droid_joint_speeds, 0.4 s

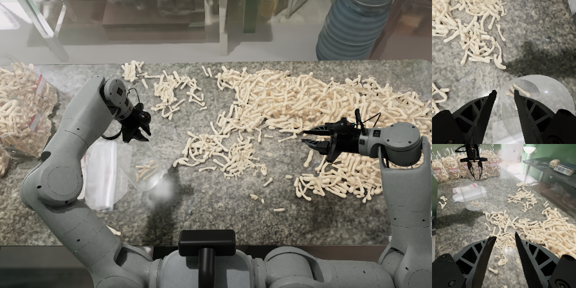R joints -124 -2 147 -95 55 34 78, 398 -294 371, 38 75 -54, 89 -45 0, 32. L joints -44 -57 63 -72 -63 -5 -76, 473 227 239, -7 -27 -96, -98 22 1, 29. Camera -23 -37 1195, 44 2 -90, 0 -100 -2

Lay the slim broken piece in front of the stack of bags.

[0.00, 0.00, 0.00, 0.00, 0.00, 0.00, 0.00, 0.60, -0.10, 0.09, -0.13, -0.20, -0.13, 0.19, 0.01, 0.64]
